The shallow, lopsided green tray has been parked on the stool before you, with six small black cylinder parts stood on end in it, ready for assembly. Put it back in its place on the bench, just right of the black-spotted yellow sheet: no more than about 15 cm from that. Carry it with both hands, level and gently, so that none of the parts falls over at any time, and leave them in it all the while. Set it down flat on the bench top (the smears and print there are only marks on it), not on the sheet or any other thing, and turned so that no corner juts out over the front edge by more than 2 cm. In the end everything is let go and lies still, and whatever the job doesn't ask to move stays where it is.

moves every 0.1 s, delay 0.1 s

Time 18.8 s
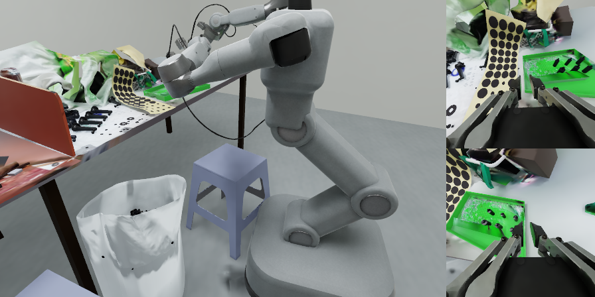C529 R451586654445581520533500594018e583507624 L428588585435560547558500581017e469554460

hold
hold
hold
hold
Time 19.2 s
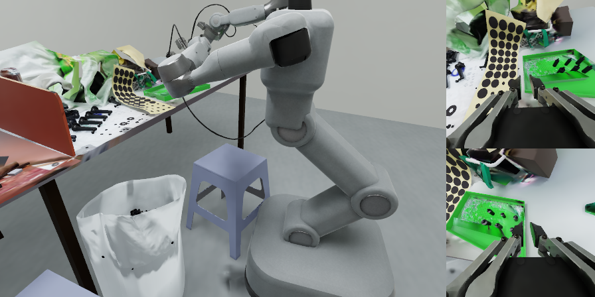C529 R452586654445581520533500594018e583507624 L428588585435560547559500581017e469554460

hold
hold
hold
hold
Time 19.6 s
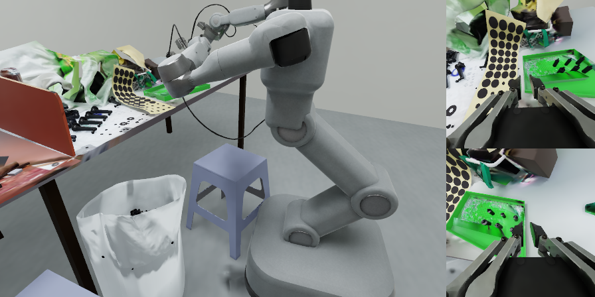C529 R452586654445581520533500594018e583507624 L428588585435560547559500581017e469553460

hold
hold
hold
hold
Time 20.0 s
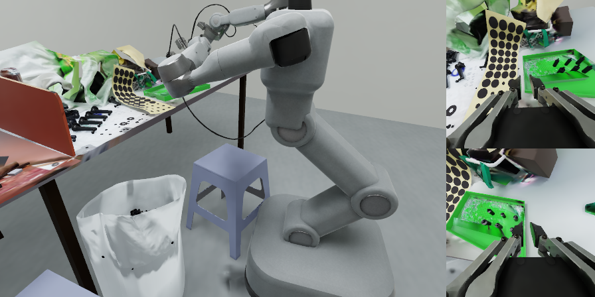C529 R452586654445581520533500594018e583507624 L428588585435560547559500581017e469553460

done
